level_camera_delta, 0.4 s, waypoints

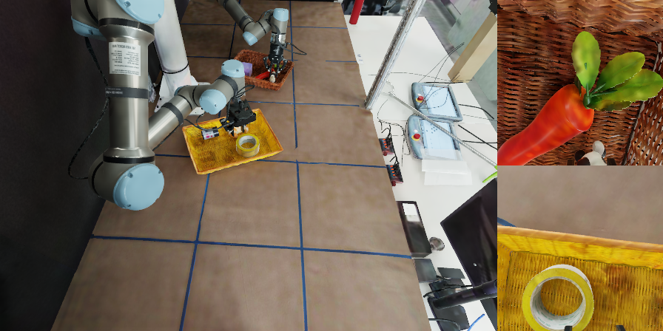R -55 851 777, 1 100 0, -90 1 -43, 43. L 133 951 1297, -8 94 -33, 97 0 -25, 33. Camera 1004, -1 82 58, 100 1 0

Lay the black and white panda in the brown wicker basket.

R501533501500500500499 L500500500500500500522
